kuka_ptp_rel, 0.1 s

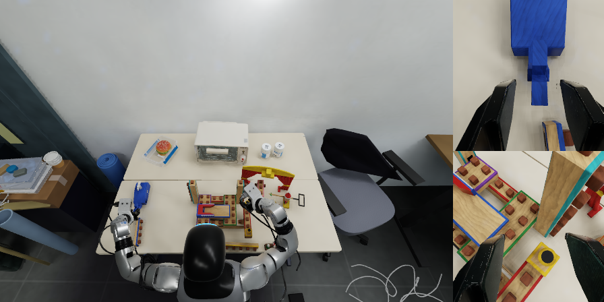R joints -53 -59 -8 -20 70 92 13, 309 -142 166, 55 49 -68, 66 -75 -2, 49. L joints -24 64 22 17 -24 60 -34, 314 389 59, 71 2 -71, 2 -100 0, 37. Camera -111 -44 1030, 63 -2 -78, -2 -100 1

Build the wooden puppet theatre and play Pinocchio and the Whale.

R: PTP_REL {A1 0.23, A2 2.30, A3 -1.86, A4 3.13, A5 -0.14, A6 0.00, A7 -7.37}
R: GRIP(48.3)
